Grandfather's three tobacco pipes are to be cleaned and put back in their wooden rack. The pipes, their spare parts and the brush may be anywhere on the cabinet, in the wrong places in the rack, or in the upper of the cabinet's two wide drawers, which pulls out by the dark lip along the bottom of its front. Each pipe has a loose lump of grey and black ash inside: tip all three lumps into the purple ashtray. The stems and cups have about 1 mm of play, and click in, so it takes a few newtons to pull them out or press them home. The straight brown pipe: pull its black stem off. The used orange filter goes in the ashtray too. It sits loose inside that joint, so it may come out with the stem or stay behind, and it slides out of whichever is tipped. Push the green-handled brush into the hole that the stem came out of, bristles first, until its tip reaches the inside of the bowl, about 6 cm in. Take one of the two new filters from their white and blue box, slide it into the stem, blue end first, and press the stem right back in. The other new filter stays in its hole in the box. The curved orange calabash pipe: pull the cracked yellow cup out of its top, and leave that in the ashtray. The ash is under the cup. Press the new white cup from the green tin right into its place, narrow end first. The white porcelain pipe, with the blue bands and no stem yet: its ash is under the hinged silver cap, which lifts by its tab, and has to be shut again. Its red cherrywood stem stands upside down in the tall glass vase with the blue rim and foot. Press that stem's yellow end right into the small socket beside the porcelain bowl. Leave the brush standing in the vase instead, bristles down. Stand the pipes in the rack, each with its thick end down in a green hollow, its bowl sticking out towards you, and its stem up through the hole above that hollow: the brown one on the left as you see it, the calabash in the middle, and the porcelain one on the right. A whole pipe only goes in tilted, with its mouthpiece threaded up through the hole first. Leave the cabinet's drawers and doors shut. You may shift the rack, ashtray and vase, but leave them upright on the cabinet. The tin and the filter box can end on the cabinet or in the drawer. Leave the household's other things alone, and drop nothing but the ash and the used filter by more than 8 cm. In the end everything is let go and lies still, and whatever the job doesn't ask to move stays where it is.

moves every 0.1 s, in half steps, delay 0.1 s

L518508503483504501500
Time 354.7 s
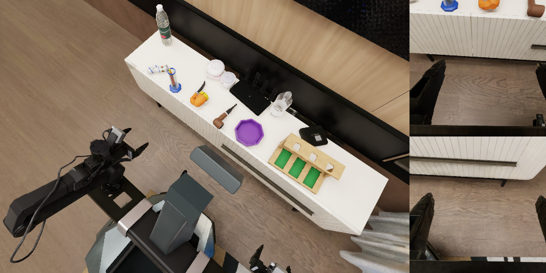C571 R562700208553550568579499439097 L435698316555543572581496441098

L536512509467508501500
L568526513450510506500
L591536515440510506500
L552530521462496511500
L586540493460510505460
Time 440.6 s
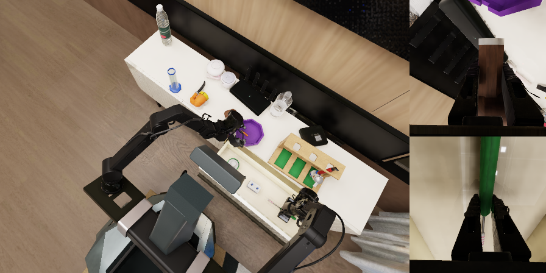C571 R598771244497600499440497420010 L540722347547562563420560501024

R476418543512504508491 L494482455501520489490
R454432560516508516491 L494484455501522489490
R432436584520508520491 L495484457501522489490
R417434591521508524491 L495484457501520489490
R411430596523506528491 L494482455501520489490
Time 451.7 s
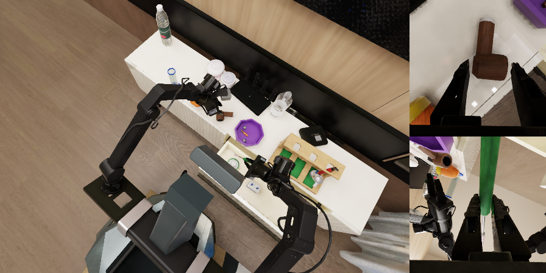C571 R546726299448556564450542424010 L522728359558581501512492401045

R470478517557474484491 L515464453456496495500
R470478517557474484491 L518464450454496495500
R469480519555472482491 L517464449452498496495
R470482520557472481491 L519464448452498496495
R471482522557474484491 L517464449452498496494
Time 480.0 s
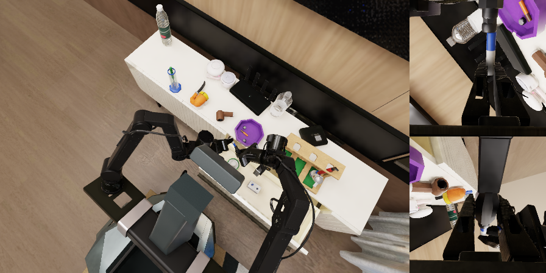C571 R537720305439570537429472435020 L531710317579541546445580524008

hold
L498500504
L498500504
L498500504
L502504499
L505506493
L507510489
L505510488
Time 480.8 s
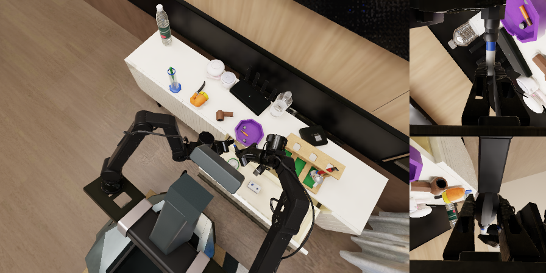C571 R536720305438569537429472435020 L532710316579541545445580524008

L507510489
L507510489
L505508490
L502504496
hold
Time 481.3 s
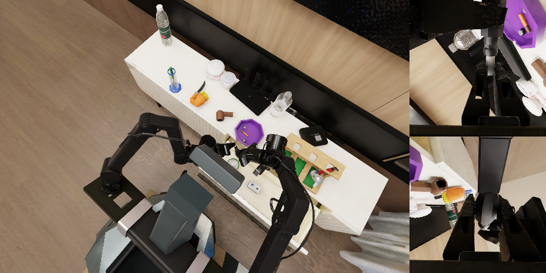C571 R536720305438569537429472435020 L534712314580541545445580524008

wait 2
L500500500500500500514
L500500500500500500514
L497498500500500500510
L494496500
L488492495
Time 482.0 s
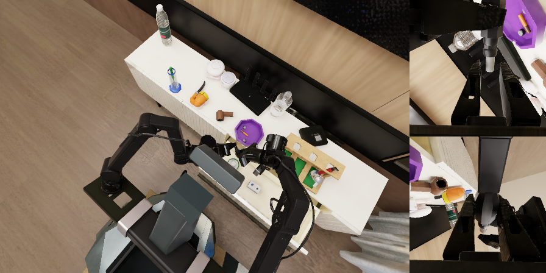C571 R536720305438569537429472435020 L534712313579541545445580524020

L481488490
L467478483
L458472478
L465476480
L476482487
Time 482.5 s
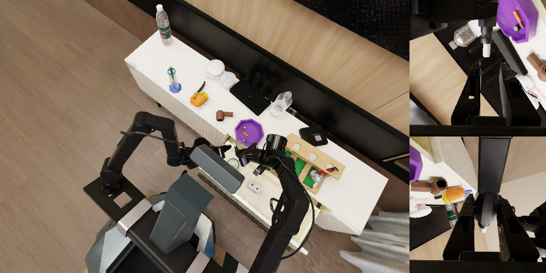C571 R536720305438569537429472435020 L527709310579542545445580524020

L488492495
L495496497
L498496501
hold
L498496501
L498496501
hold
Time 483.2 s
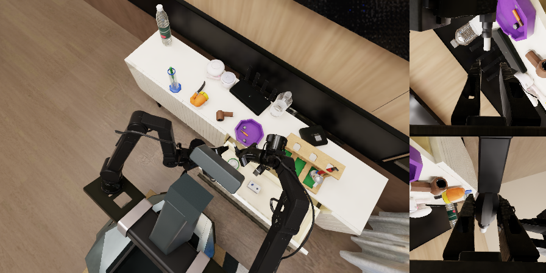C571 R536720305438569537429472435020 L525708308579542545445580524020

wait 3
L498516523485494494500
L493530545470490489500
L482542575457482489540
L475544589447478487540
L468540592446474488537
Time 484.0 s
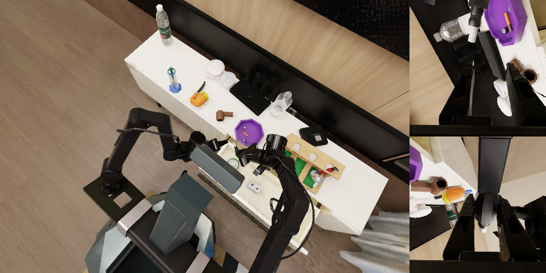C571 R536720305438569537429472435020 L523714317580545540452588498044

L463536589446472488518
L463530581446472488507
L464528578447472490500
L468524571447472490500
L470524567444470490500
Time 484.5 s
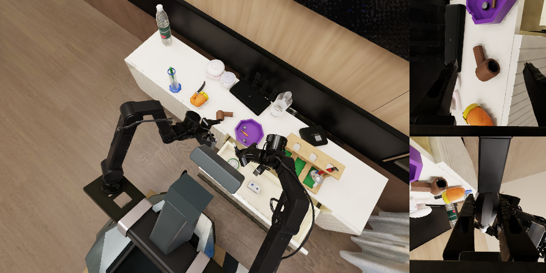C571 R536720305438569537429472435020 L515722336577555532469577444071

L475526563444470490500
L478528561445472491500
L488530557444474490500
L491534555444474490500
L500540552444476490500
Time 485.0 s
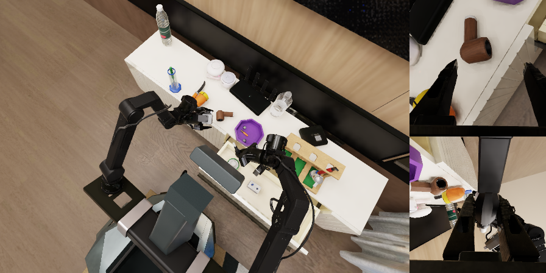C571 R536720305438569537429472435020 L510728349578560521495538408071

L507546552441476489500
L508542540457484492500
L506532529472490495500
L503518513486496499500
L502506506
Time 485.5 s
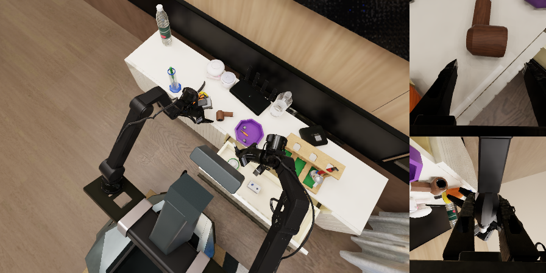C571 R536720305438569537429472435020 L512736357580560509511501401071

hold
hold
hold
L517508501500508500500
L534512503500514500500
L548524507500514500500
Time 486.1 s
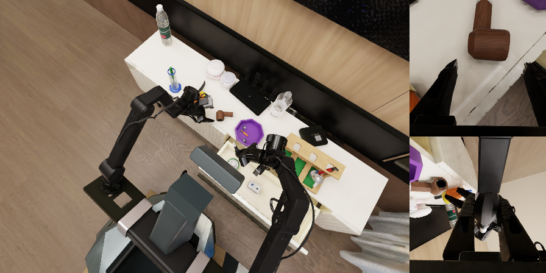C571 R536720305438569537429472435020 L514737358580559507508501400071

L555534503498510501500
L544530502
L530522498
L514510501500500500460
L506502500500500500460
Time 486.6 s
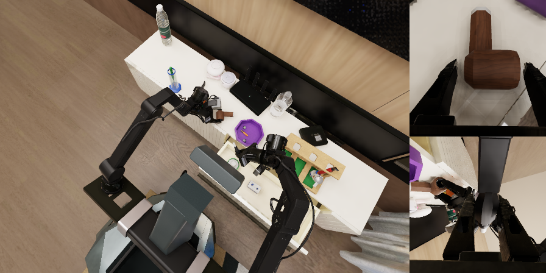C571 R536720305438569537429472435020 L523743359580560501501500400064

L503500500500500500460
L502500499500500500460
L500500500500500500460
L502500499500500500460
R507500502505494490490 L502470499
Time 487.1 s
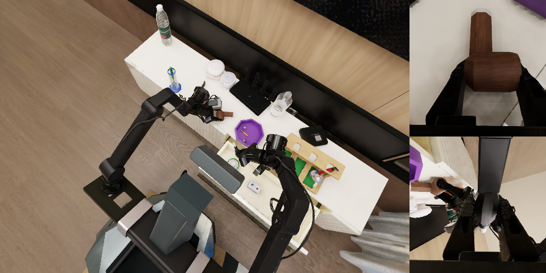C571 R536720305438569537429472435020 L523743359580560501501500400050

R514500507512488480490 L501438502
R520496514518484469490 L503416497497500497490
R523492518523480465490 L505410493495500497490
R520490517524478464490 L495432460474502503490
R521492516523478462490 L490448432455502506490
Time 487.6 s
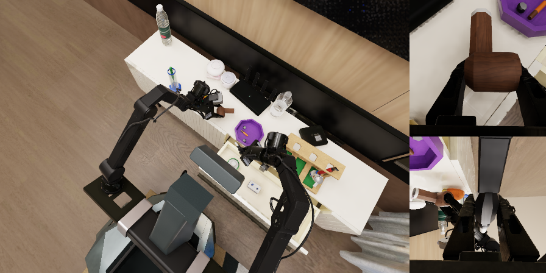C571 R541720307451578540435498424020 L523730357579561498502494400050

R520490517523478462490 L486452412442504509490
R522488520526480462490 L484450404438506510490
R522486520527480464490 L484446404435504510490
R521488516524480464490 L484444404435504510490
R512488514521482469490 L483448402437506512490
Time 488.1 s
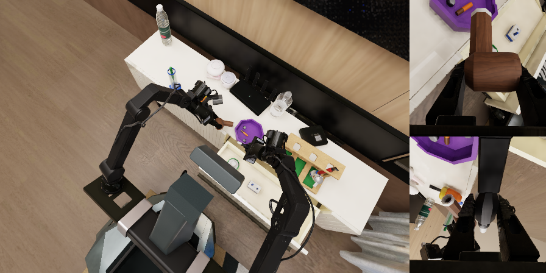C571 R548719312471582549458535416020 L519718334574557463503444417050

R500488513518486475490 L481450400437506512490
R489490509510492487490 L485462424452504509490
R480492507 L489476447468502506490
R485494504 L494488474484502503490
R491498502 L497496490
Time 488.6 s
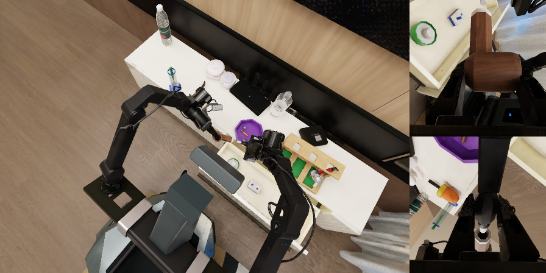C571 R548718314478581555471548417020 L516709316568542441507415447050

hold
hold
hold
R487498500
R477498498
R471498496
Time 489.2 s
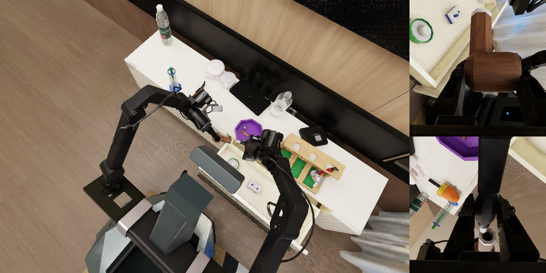C571 R546717314479581555471548418020 L516708315568542440507415448050

R482496497
R487494500
R488494502
R484494503
R484496503
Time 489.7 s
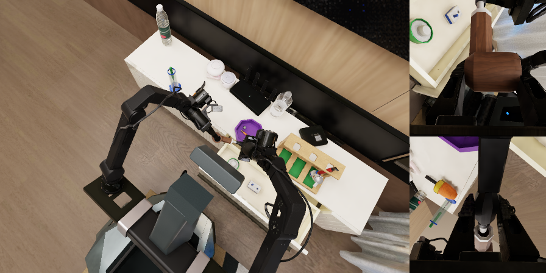C571 R542717314478581555471548417020 L516708315568542440507414449050

R484498503
R490500503
R494500502
hold
hold
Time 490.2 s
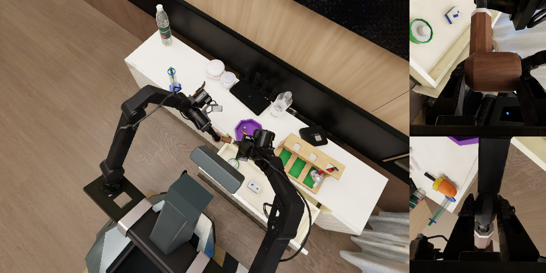C571 R540717314478581555471548417020 L516708315568542440506414449050

hold
R488498502
R480496504
R474494506
R477494507
R484498503
R487498503
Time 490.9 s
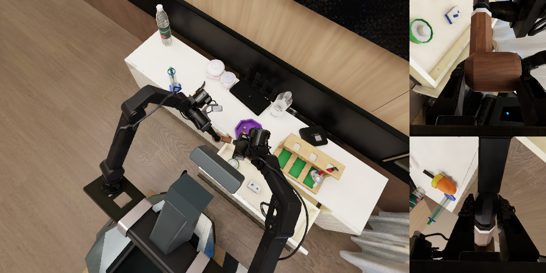C571 R536716315479581555471548417020 L516708315568542440507415449050

R484498503
R484498503
R480496504
R475494505
R475494505
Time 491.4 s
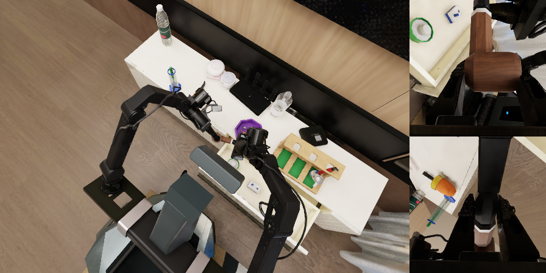C571 R535716315480582554470548417020 L515709315568542440507414449050

R483496504
R491498502
R491498502
R491498502
R491498502
R491496502
R491498502
R491498502
R491498502
R491498502
R494498502
R494498502
R494498502
R493498501
R493498501
R493498501
R493496501500500503520
R493496501500500503520
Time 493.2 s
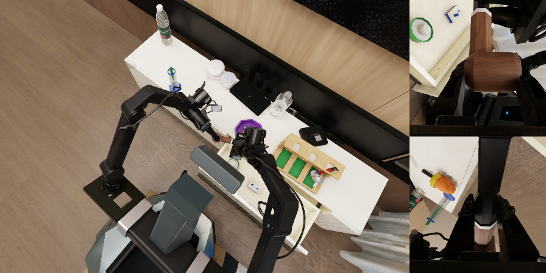C571 R533716316479581554471548417021 L515709315568542440507414449050

R499496498500500500516
R518500493496504495500 L497502505
R524480479496504495500 L514504507503498497490
R530460464 L532506504503500495490
R545448467505504496500 L551508501507502489490
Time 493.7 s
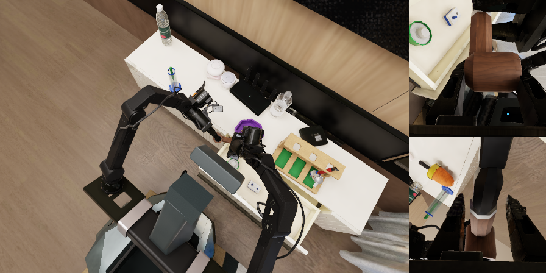C571 R530713315476581554472548417038 L518708315569540440504415448050

R555448472509504495500 L561510495507504486490
R558466482512502495506 L549506496505504490490
R562484490510504494506 L534504497503502495490
R549496493505506496500 L517502501
R530502493499506496500 L507500502
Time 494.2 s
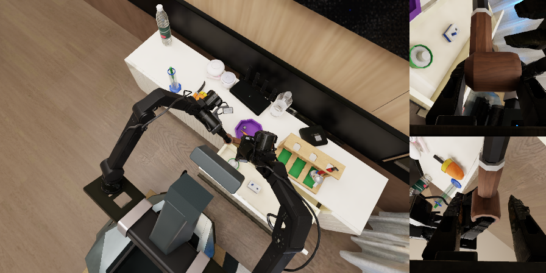C571 R538705311476576561473555421043 L528710314570537439496416445050

R520502493497504497500
R518502493
R518502493
R518502493
R515502496
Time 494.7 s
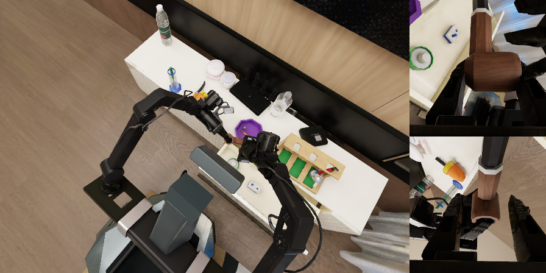C571 R539705311477576561472556422044 L529710314570537439496417445050

R507502496
R503502497
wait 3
R499514508
R497528515497500500500
R492544525
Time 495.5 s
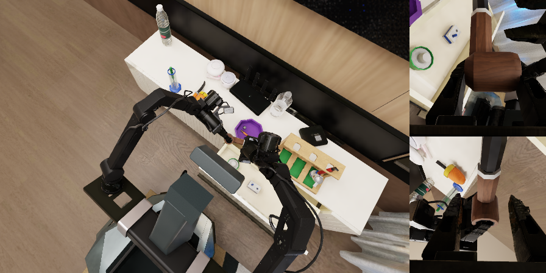C571 R541706311479576561472555421044 L529710314570537439496417445050

R487554532496498501500
R488546526
R491534521
R495520512500498500460
R496508508501500502460
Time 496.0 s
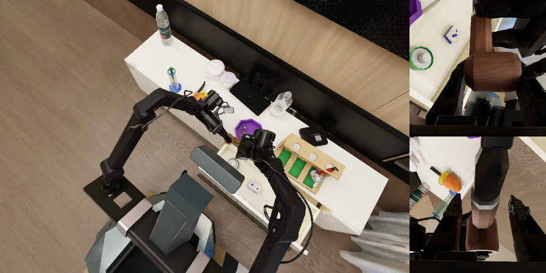C571 R539714315478578559473553420037 L529710314570537439496417445050

R498504504501500502471
R498504501500500500477
R497502503500500500477
R498502504501500502477
R497502503
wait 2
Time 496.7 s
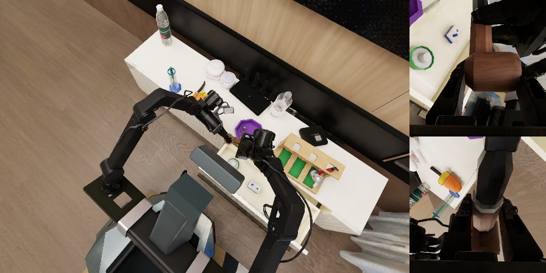C571 R539714316478577560473554420024 L529710314570538439497417445050

hold
L498500501502500499520
L498498501502500499520
L497496503500500500516
L494498502
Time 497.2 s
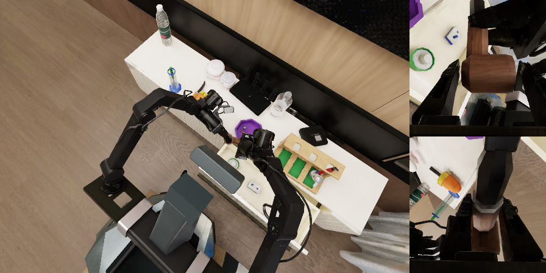C571 R539715316478577559473553420024 L529709315571537440496417444067

R521502488497490487490 L477492517
R539508475495480475490 L459484532
R562516458492472462490 L457480539
R577522451490466454490 L462482535
R581522444488464452490 L479492518
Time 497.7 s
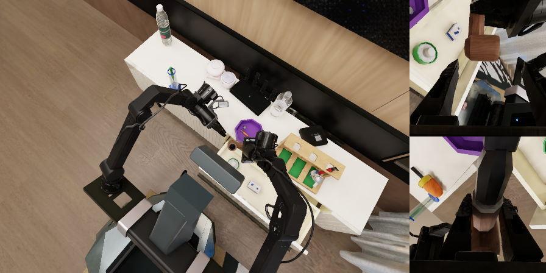C571 R546718311484583553499554416024 L522706320570537439495417444068

R580524446487462453490 L491500508
R580524446487464453490 L497502500
R581524447488464452490 L497504497
R580524446490464451490 L499504498
R581522447490464451490 L499504498
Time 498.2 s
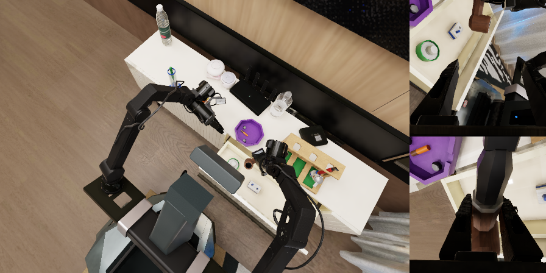C571 R564726299505591542550534421024 L521705322571538440496417444068

R580520446488464452490
R580522446488464452490
R562516456493474464490
R544510465495486475490
R524500482497494487490
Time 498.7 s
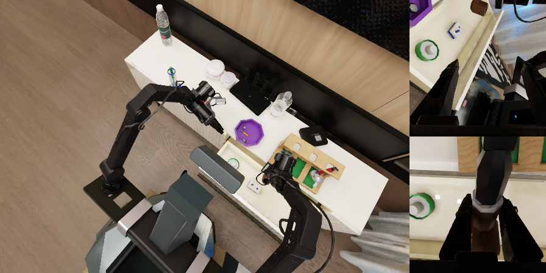C571 R581732288526588539580503440024 L521705322571537440496417444068

R512496493
R506494498
R504494499
R504494499
R504494499
R503496497
hold
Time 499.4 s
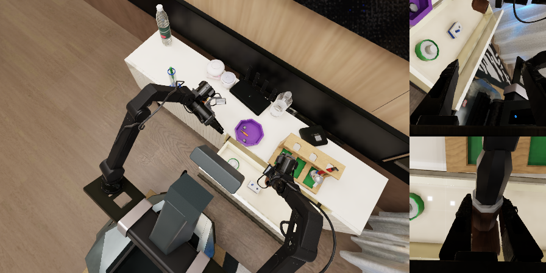C571 R583732286528588539581500441024 L521705322570537440496417444068

hold
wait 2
R511502519500498503490
R522504542498498504490
R530500551506500498490
R527502545509500492490
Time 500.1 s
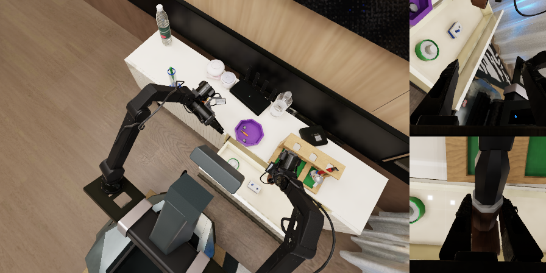C571 R585731290528588539581500442024 L521705322570537440496417444068

R524494538514502491490
R525482536515502490490
R520482530514500491490
R519482529514500491490
R520488527515500490490
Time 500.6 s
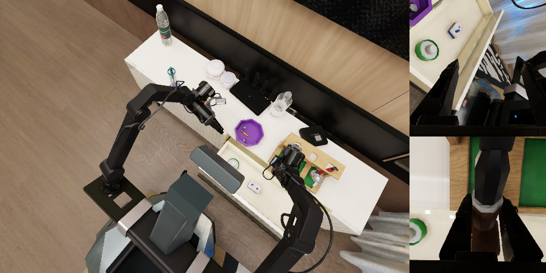C571 R591728298534581547581500442024 L521705322570537440496417444068

R520492527518500487490
R519498523523500483490
R517504520526500481490
R514506517526502481490
R513506515526502481490
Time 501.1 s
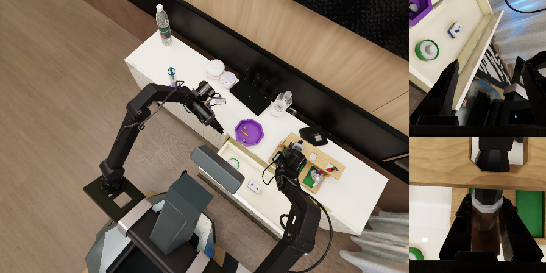C571 R596725305544565562581500442024 L521705322570537440496417444068

R509508514524500482490
R507510512526498484490
R504512507515498490490
R502514506515500490490
R503510510521500485490
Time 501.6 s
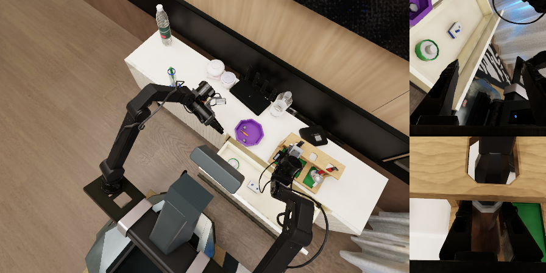C571 R599724308553544573581500442024 L521705322570537440496417444068

R503516510523500483490
R501528507518500487490
R497532503509498492490
R497526500
R497514500
